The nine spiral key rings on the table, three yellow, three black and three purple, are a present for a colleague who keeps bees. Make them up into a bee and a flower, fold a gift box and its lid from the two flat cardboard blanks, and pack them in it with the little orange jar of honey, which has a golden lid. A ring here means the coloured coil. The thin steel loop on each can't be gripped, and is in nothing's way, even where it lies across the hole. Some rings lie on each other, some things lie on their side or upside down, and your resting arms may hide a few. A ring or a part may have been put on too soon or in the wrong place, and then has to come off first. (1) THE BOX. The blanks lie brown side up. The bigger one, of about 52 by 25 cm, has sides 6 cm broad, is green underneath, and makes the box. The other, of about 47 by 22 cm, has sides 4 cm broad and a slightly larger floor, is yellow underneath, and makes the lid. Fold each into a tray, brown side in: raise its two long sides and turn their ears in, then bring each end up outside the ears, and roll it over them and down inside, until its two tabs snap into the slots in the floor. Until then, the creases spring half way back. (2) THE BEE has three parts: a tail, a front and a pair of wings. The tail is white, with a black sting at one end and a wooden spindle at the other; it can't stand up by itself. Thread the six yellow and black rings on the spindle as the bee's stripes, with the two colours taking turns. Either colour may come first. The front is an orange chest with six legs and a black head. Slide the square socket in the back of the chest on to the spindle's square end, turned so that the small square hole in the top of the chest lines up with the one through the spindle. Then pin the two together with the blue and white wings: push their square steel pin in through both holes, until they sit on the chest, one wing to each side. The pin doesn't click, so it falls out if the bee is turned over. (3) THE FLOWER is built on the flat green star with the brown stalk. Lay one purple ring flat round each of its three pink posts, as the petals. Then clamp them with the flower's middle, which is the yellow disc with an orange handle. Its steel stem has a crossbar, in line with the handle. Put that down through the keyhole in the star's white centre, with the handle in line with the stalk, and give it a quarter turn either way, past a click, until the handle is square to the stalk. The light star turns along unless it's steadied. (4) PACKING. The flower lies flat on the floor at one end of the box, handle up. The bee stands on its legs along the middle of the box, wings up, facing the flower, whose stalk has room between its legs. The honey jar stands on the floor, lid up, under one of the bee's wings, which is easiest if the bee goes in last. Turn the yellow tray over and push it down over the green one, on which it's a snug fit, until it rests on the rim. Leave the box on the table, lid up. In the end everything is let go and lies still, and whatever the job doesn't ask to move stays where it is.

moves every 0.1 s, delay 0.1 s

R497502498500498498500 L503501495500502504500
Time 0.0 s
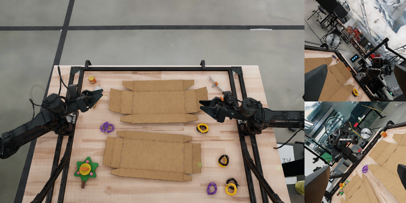C565 R549709344403499525516575564081 L442703356591489541519424438081

R494504495501496495500 L506502489500504507500
R493504493501495494500 L507501486500505509500
R494504494501495495500 L506502489499504508500
R494504495501495495500 L505502489500504507500
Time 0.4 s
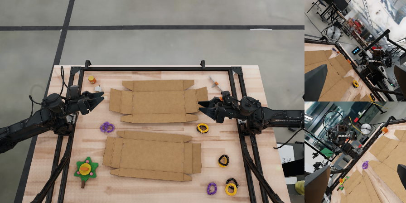C565 R547710342402504520516574566081 L444703351594498535522425437081

R494504495501495495500 L506503488500504508500
R493505494502495494500 L507504487500505509500
R494505495501496494500 L506503489500504508500
R494505494501496495500 L506504489501504507500
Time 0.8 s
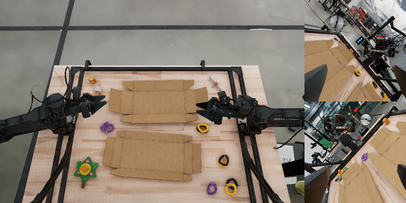C565 R545712340402512514518571568081 L446704347595508529526428436081

R494505494501495495500 L506504487502505508500
R493505493501494494500 L507505487502505508500
R493504495501495495500 L506505488501504508500
R493505494501495494500 L506504488501504507500
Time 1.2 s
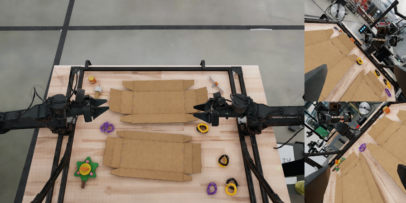C565 R542715337402520507519569570081 L449706342595518524529432433081

R493505494501495494500 L506503487502505507500
R493505493501495494500 L506503487502506507500
R494504494501496495500 L505503489502505506500
R494504494502495495500 L505504489502504506500
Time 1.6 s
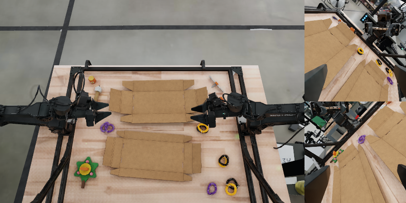C565 R540716335404527501520566572081 L451707337595526518531436429081

R494505494501495495500 L506505488502504506500
R494505493501495494500 L506505488502505507500
R494504494501495495500 L506505489502505506500
R494504495501495495500 L506506489502505506500
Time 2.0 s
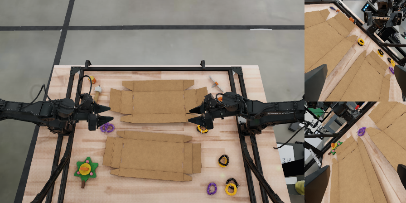C565 R537718332406534495520564574081 L453709333593534513532441426081

R494505494501495494500 L506507488503505507500
R493505494501495494500 L506506487503505507500
R494504495501496495500 L505506489503504506500
R494505494501495495500 L505506490503504506500
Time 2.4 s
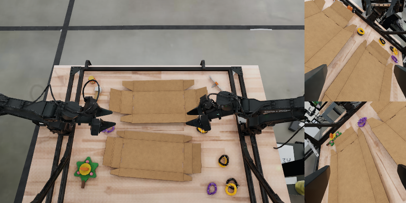C565 R535720330410542489519561577081 L455712327590543507532447421081

R494505494501495494500 L506506489503505507500
R494505494501495494500 L506506488503506507500
R494504495501496495500 L505506489502505506500
R494504494501495495500 L505506489503505505500
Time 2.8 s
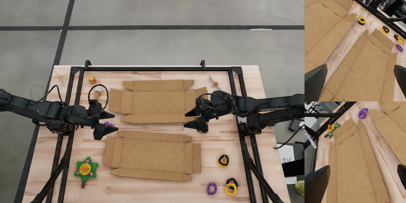C565 R533722328414548485519559579081 L457715323586551503531453417081

R494504494501495495500 L506507489504505506500
R494505494501495494500 L506508488504505506500
R494505495501496495500 L505505490503504505500
R494505494501495495500 L505506490503505506500
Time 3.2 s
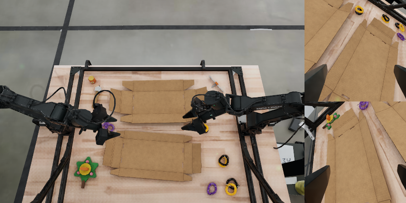C565 R530724326418554480518557580081 L459718319582557500529459413081

R494504494501495495500 L506506490504505506500
R494504494501495494500 L506507488504506506500
R495505495501496495500 L505506489503505505500
R495504494501495495500 L505506490503505505500
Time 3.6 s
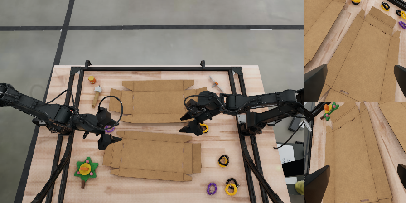C565 R528726324424560476517554582081 L461720315577563497526465410081

R495505494501495495500 L505507488504506506500
R494505493501495494500 L505507487504506506500
R495505495501496495500 L505506490504505505500
R495504495501496495500 L505506490504505505500
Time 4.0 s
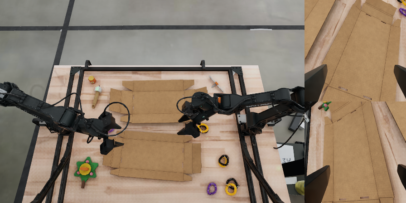C565 R526727321430566472515552584081 L463722310572569495521471407081

R495505494501495495500 L505507489504506506500
R494504494501495494500 L506507488504507506500
R495504495501496495500 L505505490504506505500
R495504495501496496500 L505505489504506504500
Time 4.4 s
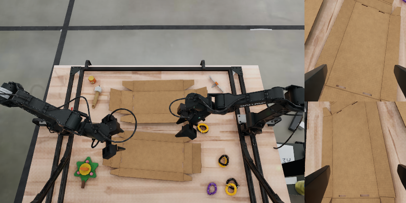C565 R524729320437571469514550586081 L465725306566575493515478404081

R495505494501495495500 L505506489505506505500
R495504495501495495500 L505506489505506505500
R495503495501496495500 L505505490504505505500
R496504495500496496500 L504505490504505504500
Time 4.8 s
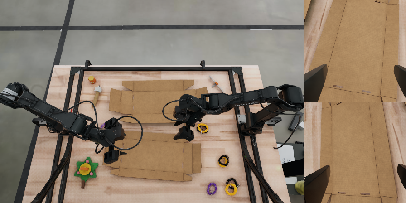C565 R522730318443575467512548587081 L467727302561579493509485402081

R496504496500496496500 L504504491504505504500
R497503497501497497500 L504504492503505504500
R497502497501498497500 L503504494503504503500
R497502497501498497500 L503504494503503503500
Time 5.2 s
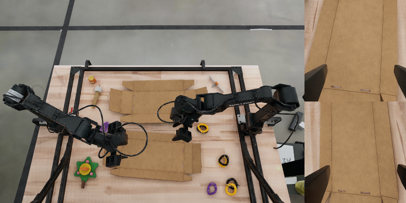C565 R521732316448578465511547588081 L469729299556583493503489401081

R497502497500498497500 L502504495503503503500
R498502498500498498500 L502502495502503502500
R498502498500498498500 L502502496502503502500
R498502498 L502502495502503502500
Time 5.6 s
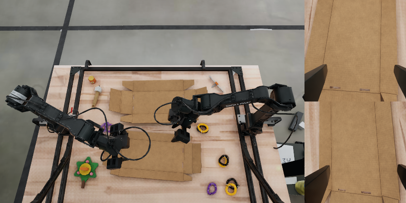C565 R520732316451580464510546588081 L470730297553584494500493400081

R498501498501498498500 L502502495502503502500
R499502498 L502502496502502502500
R498501498500498498500 L502502496502502502500
R498502498 L502502496502503501500
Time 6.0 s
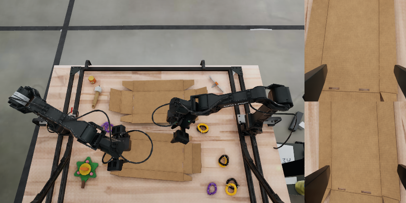C565 R519733315454581463509545589081 L470730296551586494497495400081

R498501498500498498500 L502502496502503502500
R498502498501498498500 L502503496502503502500
R498502498501498498500 L502502495502502502500
R498502498500498498500 L502502495502503502500
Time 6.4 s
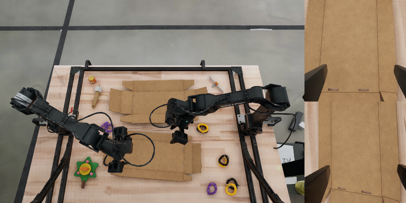C565 R518733314457582463508545589081 L471731294548587495493497400081

L502501497
hold
hold
hold
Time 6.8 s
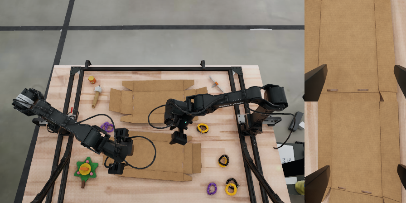C565 R518734314458583462508545589081 L471732293547588495491499400081

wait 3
R496504501 L502503500500500500486
R491508502 L503506498500500500486
R489510503499500501500 L504508498500500500491
R489509503 L503509498
R490510502498501501500 L504509499
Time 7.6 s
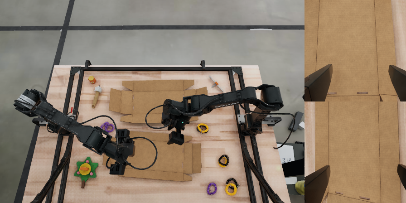C565 R514737315458582461507546589081 L473734293547588494491498400068

R493507501 L502506499
R493507502 L502506499500500500486
R491508503499500501500 L503507499501500500486
R489510503 L504509498501500500491
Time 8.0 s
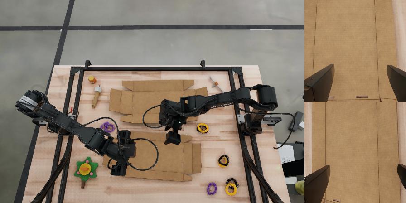C565 R511741315457581461508547588081 L474737292547588495491498400056

R489510502499500501500 L504509498
R490510502499501501500 L505508498
R493506502 L502506500
R493506502 L503505499500500500486
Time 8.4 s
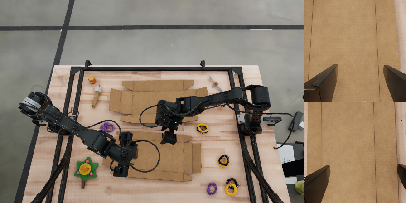C565 R508745316456580460507548587081 L475740291547588495491499400055

R491508502499500501500 L504507499500500500486
R489510503 L504508498500500500491
R489510503498500501500 L504508498
R489509502 L504509498
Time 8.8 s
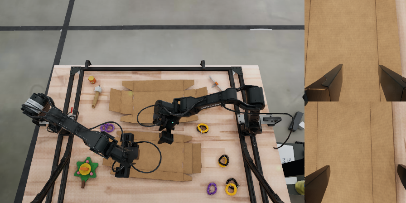C565 R504748317455579459508549587081 L477743291548588495492499400041

R493506501 L502506500
R497502501 L503507499500500500486
L505511498500500501486
L507513497500500501491
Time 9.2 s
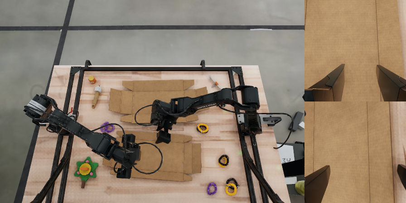C565 R502750318455579458507550586081 L478746290547588495491499400029

L505508498
L504509498500500500486
L506511498500500500486
L506514497501500500491
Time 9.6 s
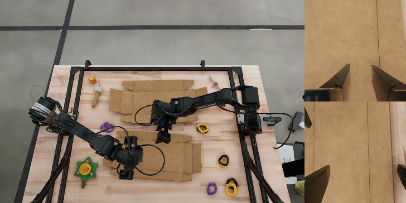C565 R502750318455579458507550586081 L480751289547588495492499400016

L504509498
L505509498500500500490
L506511498500500500490
L507513497500500500495
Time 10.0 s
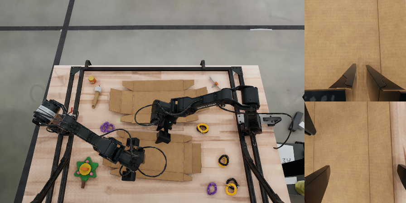C565 R502750318455579458507550586081 L482755288547588495492499400002

L505509497
R500505499 L502507499
R500510498 L500508500500500500505
R500513497 L500510501500500500505
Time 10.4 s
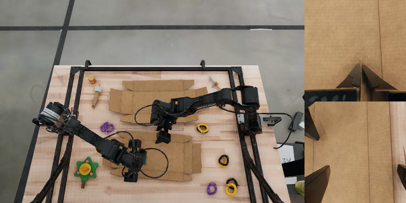C565 R502752317455579458507550586081 L484758287547588495491499400000

R500513498 L500510500
R500508497 L500506500
R500503495 L499504501
R500500495 L497504501
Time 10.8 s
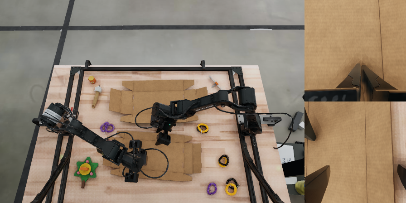C565 R502755316455579458507550586081 L485759287549587494492498400001

R500500495 L498504502
R500494494 L498504502
R499489493 L497504501
R499491496 L497504502
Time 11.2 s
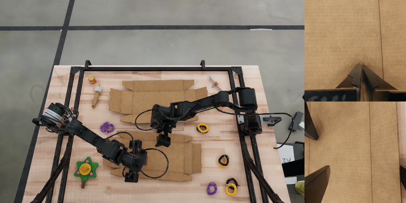C565 R502753314455579459508549587081 L485759287549587494491498400001

R499493493 L498504502
R499494489 L497505502
R499497487506501502500 L497504502
R499501489513502503500 L497504502
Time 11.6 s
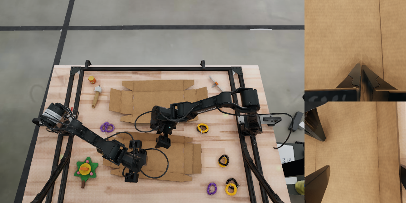C565 R502751311454580461508547588081 L485759287549587494491498400001

R499505490517502503500 L497504502
R499505490518502502500 L497505502
R499502490511502504500 L498504501
R499500490503502507500 L497504502
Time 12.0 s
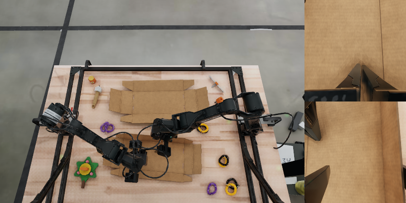C565 R501753308449584481508526596081 L485759287549587494491498400001

R500502497504502506483 L497504502
R501506503509501503483 L498504502
R501505505509500501488 L498504502
R501505504508500500481 L498503502
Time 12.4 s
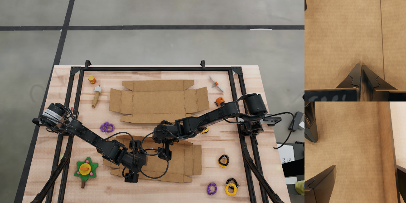C565 R501754308444582489508519598065 L485759287549587494491498400001

R501505505508500500482 L498503502
R501506505508500501489 L498503502
R501504501505500501500 L498503502
R501504502505500500482 L498503502
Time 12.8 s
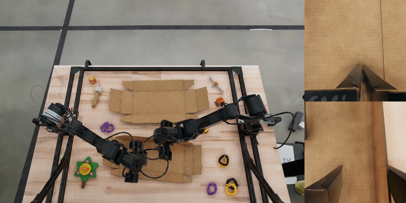C565 R501755310443582497509510599048 L485759287549587494491498400001

R500504503506500500482 L498503502
R500504503506500501489 L498503502
R501504502505500501500 L498503502
R501504502504500500500 L498503502
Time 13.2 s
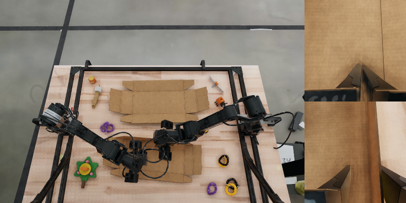C565 R501757312442581503509503600031 L485759287549587494491498400001

R501504503502500499475 L498503502
R501502504501500500475 L498503502
R501501504500499500485 L498503502
R501502503 L498503502
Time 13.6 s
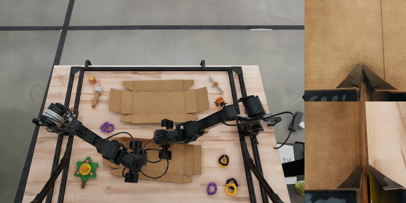C565 R502757314442581506510500600003 L485759286549587494491498400001

R501502502 L498503502
R501501503 L498503502
R501502504 L498503502
R501502502500500500496 L498503502
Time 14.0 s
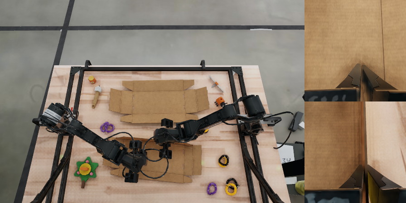C565 R502757314442582503508502600003 L485759286549587494491498400001

R501502501 L498504502
R501502501 L498503502
R501502501 L498503502
R501502501 L498503502
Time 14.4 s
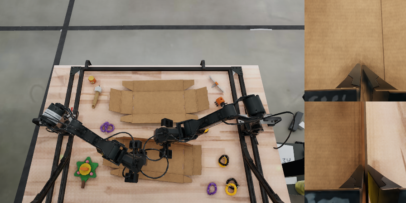C565 R502757314442581503508502600003 L485759287549587494491498400001

L498504502
R501502501 L498503502
R501502501 L498503502
L498503502
L498503502
L498504502
L498503502
L498503502
L498503502
L498503502
L498503502
L498503502
L498503502
L498503502
L498503502
L496498504
L494493506501500502500
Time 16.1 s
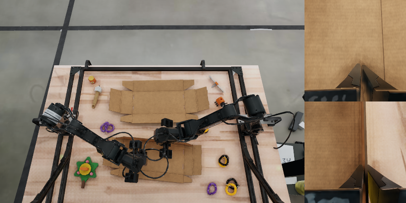C565 R501757314441581503508502600003 L484759287548587494491498400001

L495492506
L496488503
L498485503500500500500
L497487503
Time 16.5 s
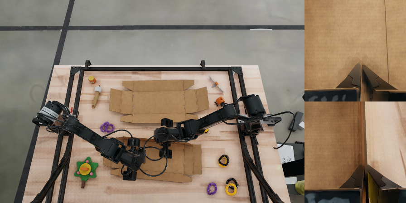C565 R501757315441581504508502600003 L482756289545589495492499400001

L497487503500500501500
L497486503
L498487503500500501500
L495493506500500502500
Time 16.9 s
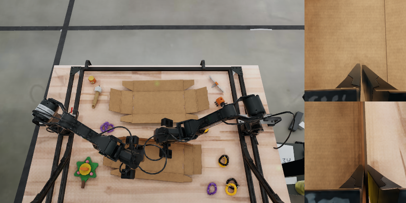C565 R501757315441581504508502600003 L480751291544590496492499400001

L492496509
L491498512500500502500
L491498511500500503500
L491498511
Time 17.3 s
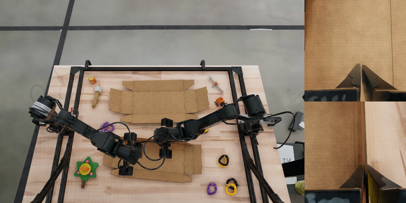C565 R501757315441581504508502600003 L477751295540591496492499400001

L491498511500500502500
L493498509
L494498508501500502500
L492498509
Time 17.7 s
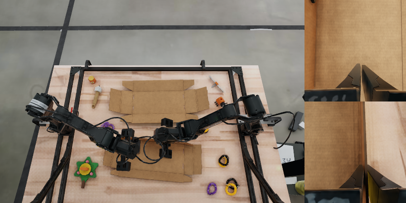C565 R501757315441581504508502600003 L474750298538593496492499400001

L491498511500501502500
L490498511500501503500
L491498511
L491498511500500502500
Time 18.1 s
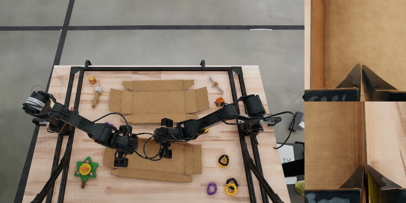C565 R501757315441581504508502600003 L470750303534594496492499400001

L493498508
L493498508500500502500
L492498509500500502500
L491498512500500503500
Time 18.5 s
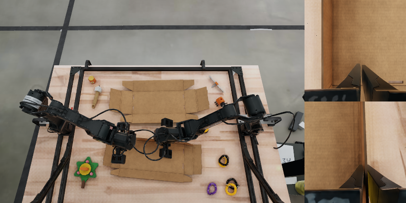C565 R501757315441581504508502600003 L466749307531595497492499400001

L491498512
L491498512501500502500
L491498511501500503500
L493498508
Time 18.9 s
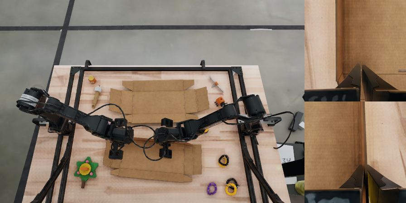C565 R501757315441581504508502600003 L462749312527596498492500400001

L493499508500501501500
L492498510500500502500
L492498511
L491498511500500502500
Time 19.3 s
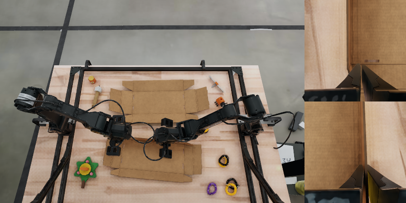C565 R501757315441581504508502600003 L459749315524597498493499400001

L491498511500501503500
L491498512
L493498509500500501500
L495501508501500502500
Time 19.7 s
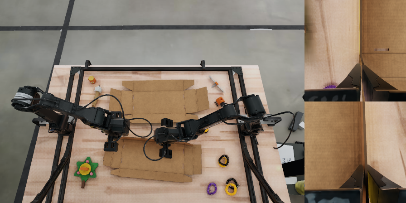C565 R501757315441581504508502600003 L455748320521598497492499400001

L495504510501500504500
L498509507
L500512502
L501514498
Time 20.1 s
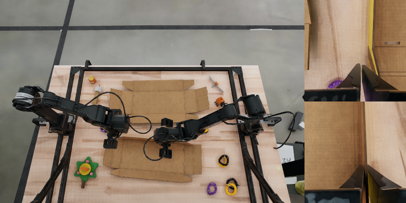C565 R501757315441581504508502600003 L454752322517598498492500400001

L501509499
L500503494
L499499488
L499499485
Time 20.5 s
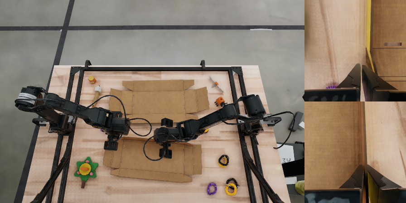C565 R501757315441581504508502600003 L454754320517598498492499400001

L499499485
L500499490
L504499491
L508499490
